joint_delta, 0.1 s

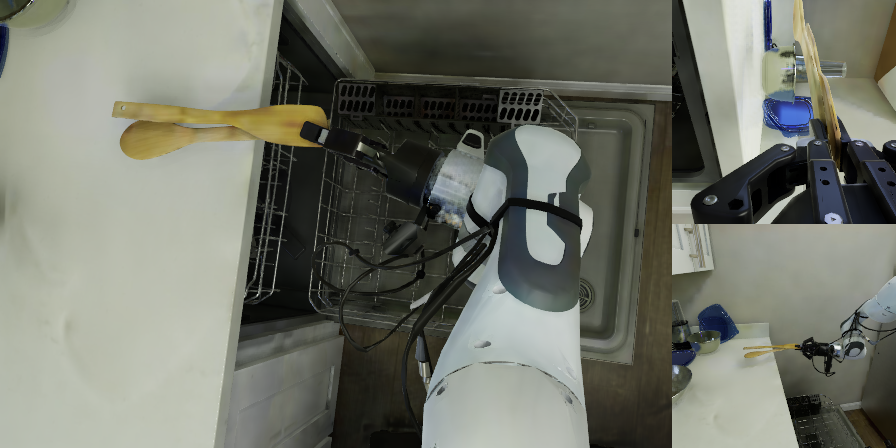R joints -1 27 2 -120 110 101 -60, 638 237 86, 38 93 1, -2 0 100, 11. Camera 455 0 856, 8 25 -96, 3 -97 -25

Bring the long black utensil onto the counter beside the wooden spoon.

R497493500481497500503490
